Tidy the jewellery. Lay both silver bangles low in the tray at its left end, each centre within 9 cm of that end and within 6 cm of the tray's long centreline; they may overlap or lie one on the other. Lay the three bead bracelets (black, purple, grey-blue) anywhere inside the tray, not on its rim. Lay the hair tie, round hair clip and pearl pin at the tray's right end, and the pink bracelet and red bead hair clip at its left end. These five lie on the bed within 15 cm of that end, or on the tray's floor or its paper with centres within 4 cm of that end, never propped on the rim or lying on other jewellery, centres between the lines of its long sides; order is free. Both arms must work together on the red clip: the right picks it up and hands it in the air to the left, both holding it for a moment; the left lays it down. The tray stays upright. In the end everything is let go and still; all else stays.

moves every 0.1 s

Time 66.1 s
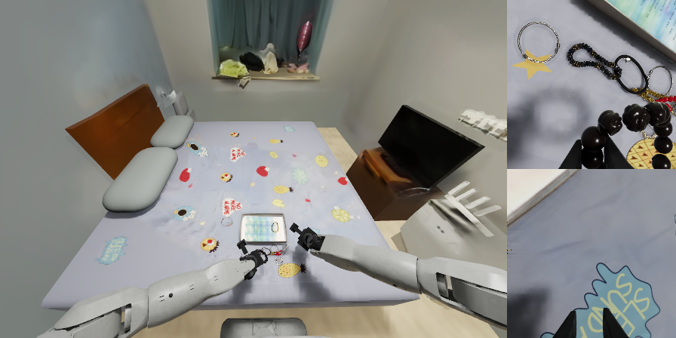C544 R570728345500585553563459566017e636616259 L501724313515591538584468543015e404632247 E500544

L509498531504510504490
L513496537505511505490
L515496539505512505490
L516496537505513505490
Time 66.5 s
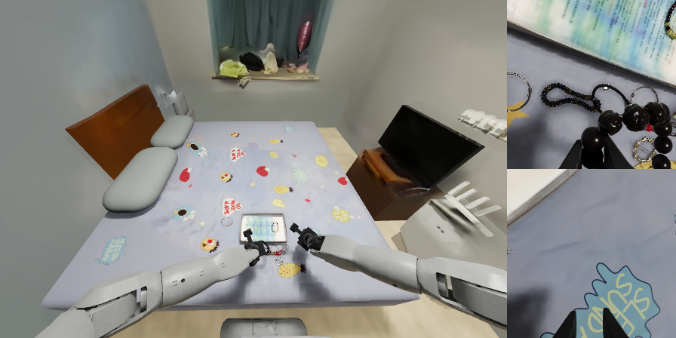C544 R571728345500585553563459566017e636616259 L505724327515590541592472527015e410631256 E500544

L514497536505512505490
L513497536505512505490
L513497536505512505490
L513497536505512506490
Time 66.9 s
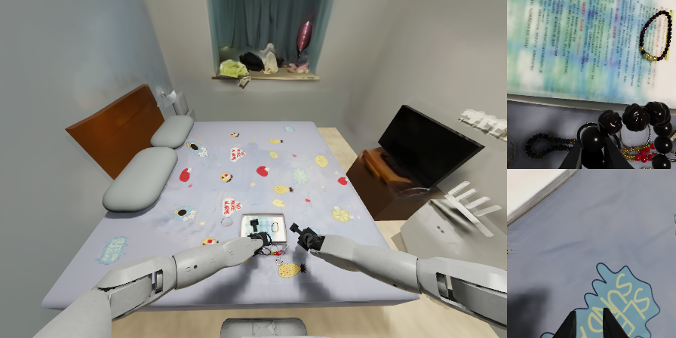C544 R571728345500585553563459566017e636616259 L509724340516588544597478509015e416629265 E500544

L513497536505511506490
L514496536505511505490
L514496536505512505490
L513497536505512506490
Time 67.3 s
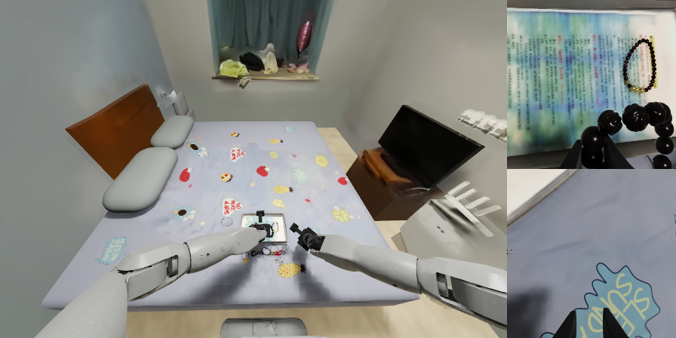C544 R571728345500585553563459566017e636616259 L513724354517586547599486491015e424627274 E500544

L512500536506512507490
L513504534506513508490e529498515
L510515524503508505490e530505506
L507527514
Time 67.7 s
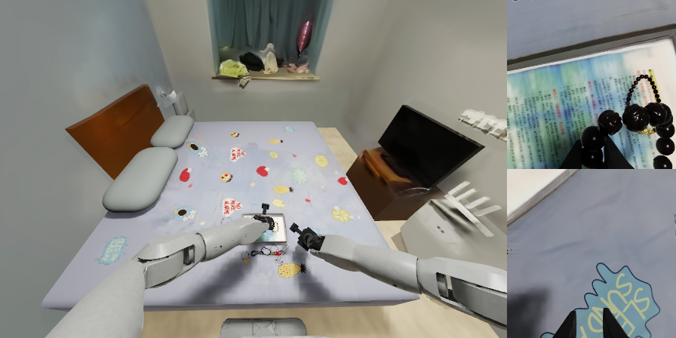C544 R571728345500585553563459566017e636616259 L517727367517584551597494476014e435626280 E500544

L502535504
L498537498
R492501493496500500500 L494539494
R484503486492499499500 L491540494e525515486
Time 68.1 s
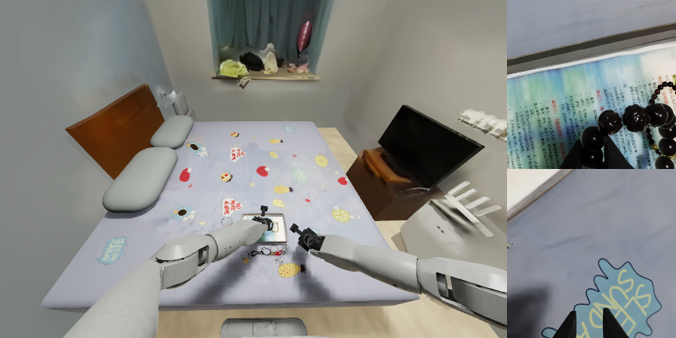C544 R571729343502586550562460567017e636616260 L515739370517584551597495476014e444629279 E500544

R474504481488498500500 L491534495e523513487
R467504479487497501500 L492530493
R464502480488497501500e486507508 L497518493499500500514
R466501481488497500500 L502507494499500500514
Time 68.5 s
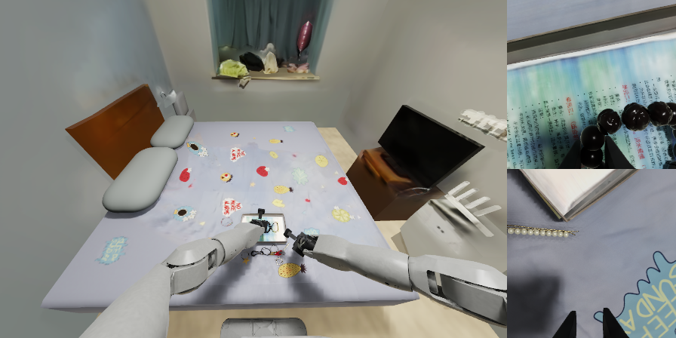C544 R561732333501594533559472576017e632618262 L512747371517584551597495477020e451632277 E500544

R467504478487497500500 L503503494499501500512
R467503479487497501500 L501503494
R467503480488497501500 L501492494499502502500
R468503481488498501500 L501482494499504504500
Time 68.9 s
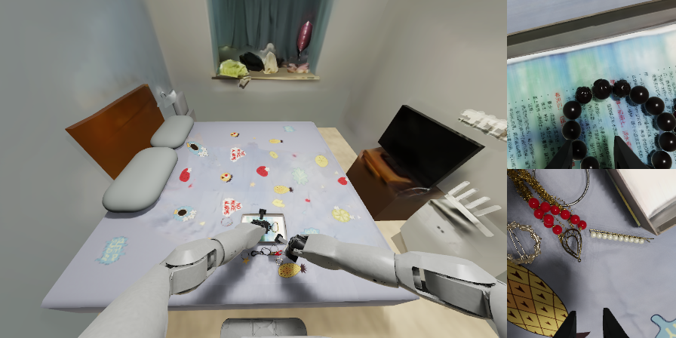C544 R549734323500599515556488582017e626621266 L515746368518585549596495474027e449632277 E500544

R469505481488498501500 L499472496498506505500
R469507480488497501500e478503517 L488466501499507507500
R471511482496498501500e482507508 L477467502499507507500
R474511489504499502500 L471475498499507507500e464489499
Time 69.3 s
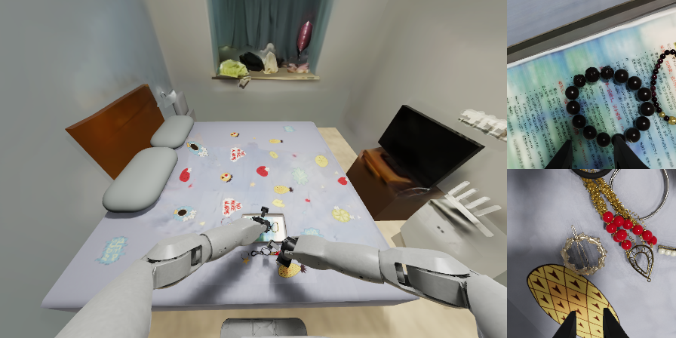C544 R539737316499600505554496584017e619623269 L512734366515588545593502464027e437627279 E500544

R482508492504500502500 L478487496499504505500e477496495
R491509490 L480498492499502503500
R496508496 L482505484498503503500
R497506501502500501500 L484503484498504503500
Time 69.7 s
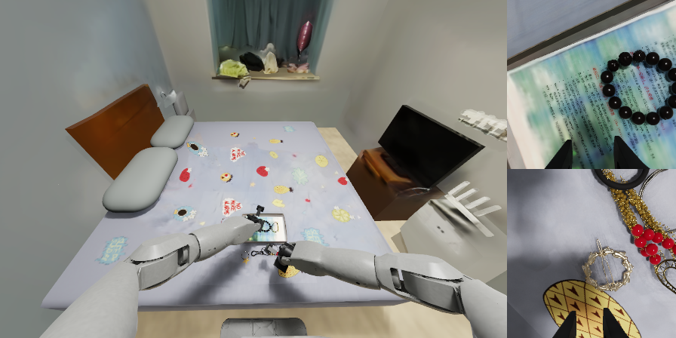C544 R537741312498600506554496584017e617626267 L504732365513589544591507460027e429625278 E500544

R495504501 L486501489499503503500
R496502500 L489501493
R497503500 L490501495499501502500
R497504500 L492500495
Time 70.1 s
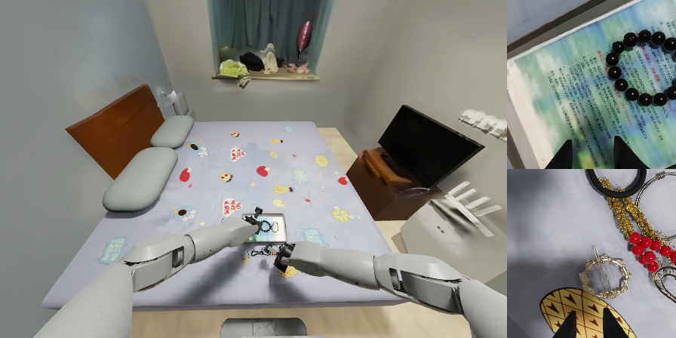C544 R536743313497600508555495584017e616626267 L501732362512590543590508458027e426625278 E500544

R497504501 L492500494499502502500
R497504500 L491500494
R497505500 L490500495499501502500e493502493
R497504500 L492499498e495502493
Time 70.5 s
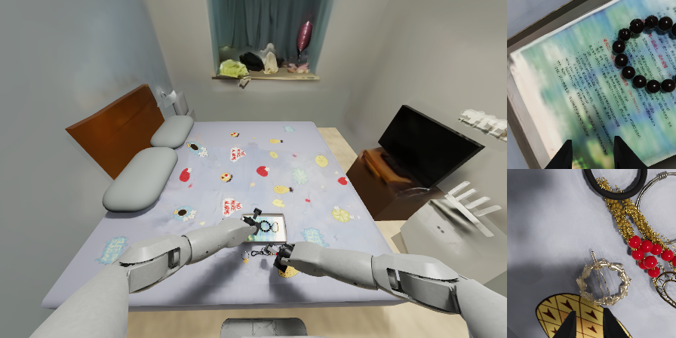C544 R536745313497600508555495584017e615627267 L498731362511590542589510456027e423624277 E500544

R497502499 L495501497
R496500499 L498506492
R496499500 L499505492
R497499500 L499503494
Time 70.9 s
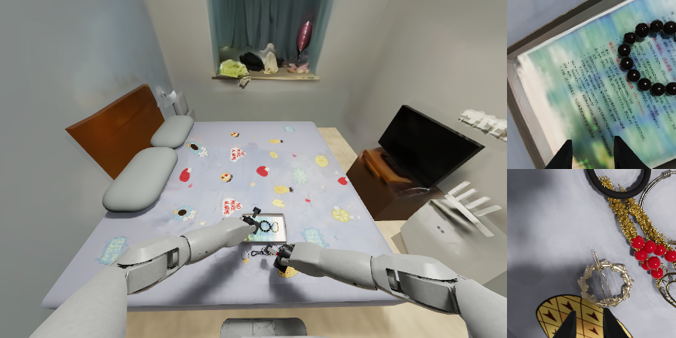C544 R536745313497600508554495584017e615627267 L497731362511590542589510456027e423625276 E500544

R497499501 L499503495
R498499500 L499503495
L499503496
L499502497
